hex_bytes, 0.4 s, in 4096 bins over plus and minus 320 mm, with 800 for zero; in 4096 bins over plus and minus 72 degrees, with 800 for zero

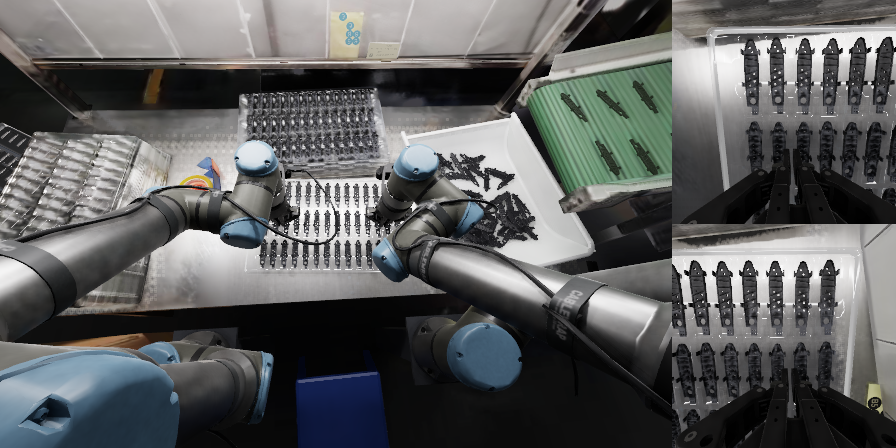R 162 733 285, 0 100 0, 100 0 0, 7. L -141 732 284, 0 100 0, 100 0 0, 7. Camera 772, 3 93 36, 100 -3 0

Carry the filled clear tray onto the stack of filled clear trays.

7FE7EB773800800800FFF7FB7EB771800800800FFF
